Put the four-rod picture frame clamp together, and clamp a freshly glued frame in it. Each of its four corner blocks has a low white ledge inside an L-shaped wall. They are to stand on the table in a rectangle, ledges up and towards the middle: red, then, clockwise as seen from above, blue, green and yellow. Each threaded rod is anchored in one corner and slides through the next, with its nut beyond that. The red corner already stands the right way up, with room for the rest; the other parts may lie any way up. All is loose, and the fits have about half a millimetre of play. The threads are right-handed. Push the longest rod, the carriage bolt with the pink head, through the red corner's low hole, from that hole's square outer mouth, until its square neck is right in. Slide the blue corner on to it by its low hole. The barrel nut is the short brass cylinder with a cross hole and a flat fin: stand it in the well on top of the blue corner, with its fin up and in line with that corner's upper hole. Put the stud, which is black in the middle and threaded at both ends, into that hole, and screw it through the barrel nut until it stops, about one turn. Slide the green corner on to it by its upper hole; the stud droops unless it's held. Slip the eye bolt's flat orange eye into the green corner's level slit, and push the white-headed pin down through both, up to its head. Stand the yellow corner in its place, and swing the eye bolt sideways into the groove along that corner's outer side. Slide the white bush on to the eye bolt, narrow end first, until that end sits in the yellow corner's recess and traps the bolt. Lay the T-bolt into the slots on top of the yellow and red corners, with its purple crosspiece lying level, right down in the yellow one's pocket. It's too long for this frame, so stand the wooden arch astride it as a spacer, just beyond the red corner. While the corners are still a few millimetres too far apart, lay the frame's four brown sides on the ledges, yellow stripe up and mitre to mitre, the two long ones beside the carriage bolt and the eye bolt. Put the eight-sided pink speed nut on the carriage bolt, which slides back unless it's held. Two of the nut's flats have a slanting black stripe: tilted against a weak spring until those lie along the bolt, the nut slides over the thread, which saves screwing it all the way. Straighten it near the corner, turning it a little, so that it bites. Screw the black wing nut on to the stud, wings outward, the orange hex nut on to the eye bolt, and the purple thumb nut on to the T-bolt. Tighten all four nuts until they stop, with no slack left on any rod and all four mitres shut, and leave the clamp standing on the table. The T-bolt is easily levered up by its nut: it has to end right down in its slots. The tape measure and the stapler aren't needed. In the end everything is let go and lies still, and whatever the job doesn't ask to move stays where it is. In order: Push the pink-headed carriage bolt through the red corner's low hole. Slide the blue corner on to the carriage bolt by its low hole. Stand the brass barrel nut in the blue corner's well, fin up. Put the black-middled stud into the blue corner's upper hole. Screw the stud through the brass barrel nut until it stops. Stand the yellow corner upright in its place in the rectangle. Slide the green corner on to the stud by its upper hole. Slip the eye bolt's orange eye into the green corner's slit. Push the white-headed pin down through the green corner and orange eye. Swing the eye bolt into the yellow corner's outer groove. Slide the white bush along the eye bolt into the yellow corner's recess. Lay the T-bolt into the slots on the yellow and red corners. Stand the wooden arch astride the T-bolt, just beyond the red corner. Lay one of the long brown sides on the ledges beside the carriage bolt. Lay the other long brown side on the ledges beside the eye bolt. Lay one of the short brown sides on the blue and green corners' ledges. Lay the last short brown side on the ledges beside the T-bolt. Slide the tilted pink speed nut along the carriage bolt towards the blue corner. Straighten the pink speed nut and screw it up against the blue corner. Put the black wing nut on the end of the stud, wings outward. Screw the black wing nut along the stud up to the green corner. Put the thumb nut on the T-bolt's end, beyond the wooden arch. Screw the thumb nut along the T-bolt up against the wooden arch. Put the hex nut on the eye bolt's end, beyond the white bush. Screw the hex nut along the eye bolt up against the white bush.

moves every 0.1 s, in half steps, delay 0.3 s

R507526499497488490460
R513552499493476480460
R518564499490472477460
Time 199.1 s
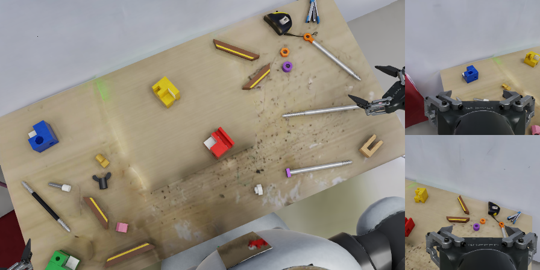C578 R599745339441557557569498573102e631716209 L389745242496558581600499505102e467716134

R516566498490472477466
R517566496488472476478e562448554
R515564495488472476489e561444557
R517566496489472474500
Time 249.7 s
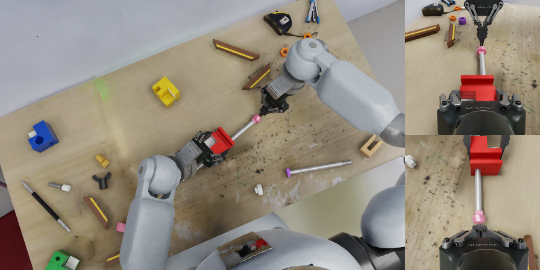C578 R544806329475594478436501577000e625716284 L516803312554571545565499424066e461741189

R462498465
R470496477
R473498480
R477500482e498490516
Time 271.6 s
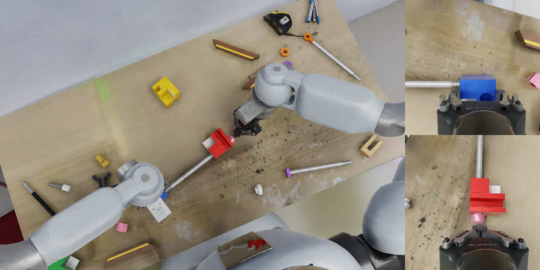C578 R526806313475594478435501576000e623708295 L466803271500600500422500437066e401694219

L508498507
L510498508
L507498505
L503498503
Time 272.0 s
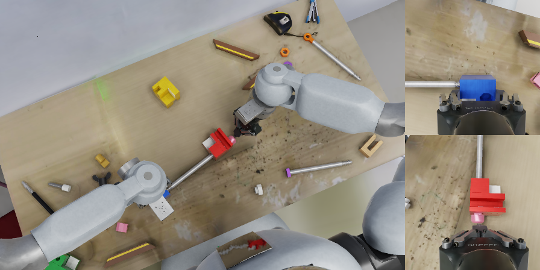C578 R526806313475594478435501576000e623708295 L468803272500600500422500437066e401693222

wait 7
L505498504
L509500510
L513500512
L510500513
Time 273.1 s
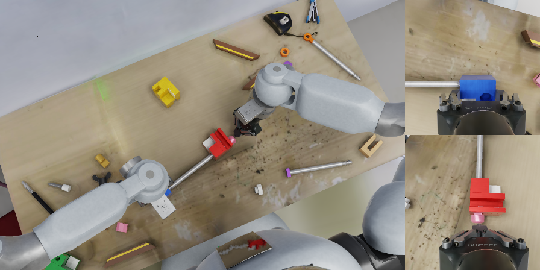C578 R526806313475594478435501576000e623708295 L469803273500600500422500437066e402694223

L511500511
L510500513e507492525
L514500514e509492530
L517500518
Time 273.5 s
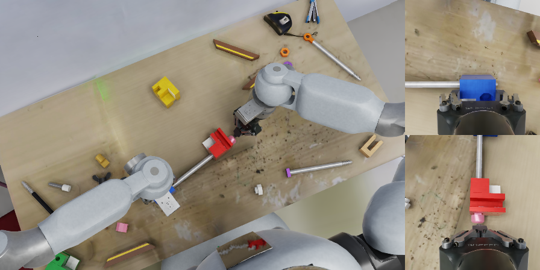C578 R526806313475594478435501576000e623708295 L472803275500600500422500437066e403695226

L520500519
L515500515
L512500513
L507500509
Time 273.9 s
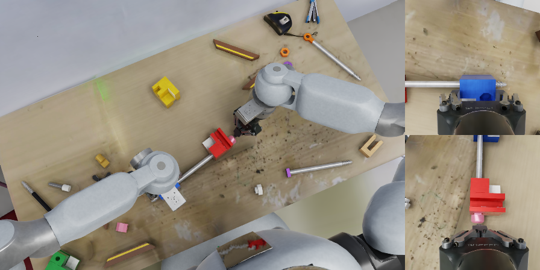C578 R526806313475594478435501576000e623708295 L476803278500600500422500437066e406694231

L506500507e504488521
L506500507e505486524
L506500507
L507500505
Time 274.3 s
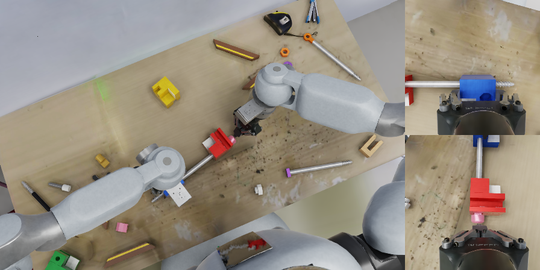C578 R526806313475594478435501576000e623708295 L478803280500600500422500437066e408695234

L507500505
hold
Le500490511
Le501490509
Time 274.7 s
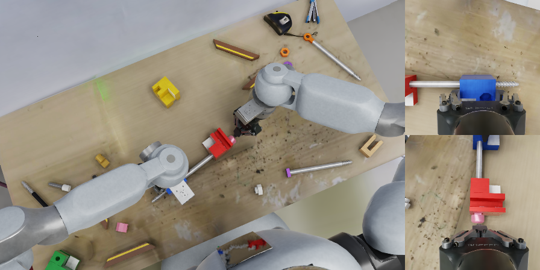C578 R526806313475594478435501576000e623708295 L480803281500600500422500437066e409694237

hold
hold
hold
R497500497 L498502499
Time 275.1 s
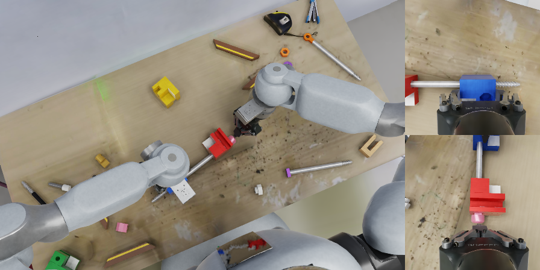C578 R526806313475594478435501576000e623708295 L481803282500600500422500437066e409693239

R493500495 L498504499
R493500495
R497500497
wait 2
R505484504 L500502500500500500514
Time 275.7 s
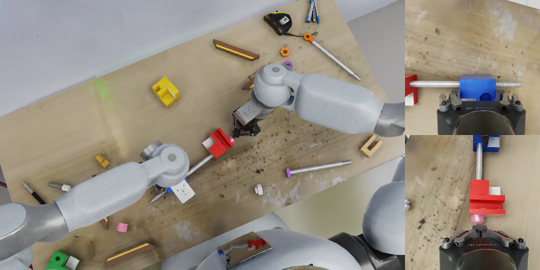C578 R525806313475594478436501576000e623708295 L480803282500600500422500437066e409693239

R509468510 L500502500500500500514
R514446519 L500500500500500500512
R519432523
R514446519504500502500
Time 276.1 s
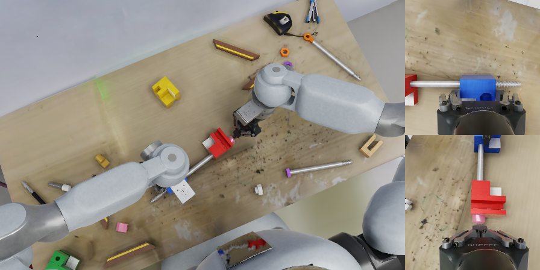C578 R526805312475594477435501576000e623707295 L480803282500600500422500437071e409693239

R525460528511502505500 Le500486511
R543464533514506503500 Le499484513
R550466536514506503500
R548470537516506504500 L500502496
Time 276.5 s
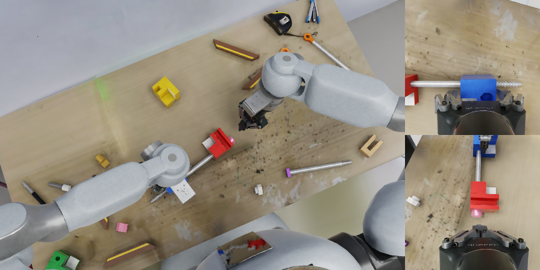C578 R528795315475594478435500576000e627703296 L480803282500600501422500437079e409693239

R552474541517506505500 L500502496
R552478541516506504500 L500502496
R553478544516506504500 L502484496
R555476546517506505500 L503466497
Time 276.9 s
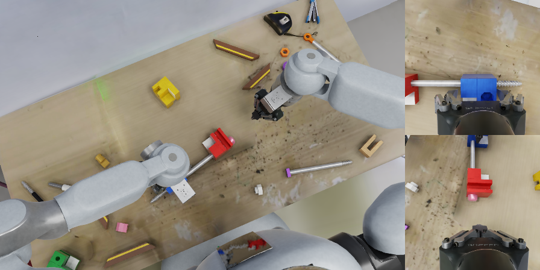C578 R537788323471595489439490578000e637695292 L480803282500600501422500437079e409691240

R555476544516506502500 L504458500
R552478543514506502500 L484452502505498504500e484464502
R546476545516504504500 L462446502508498507500e475452492
R535482531510504502500 L467460497506498507500
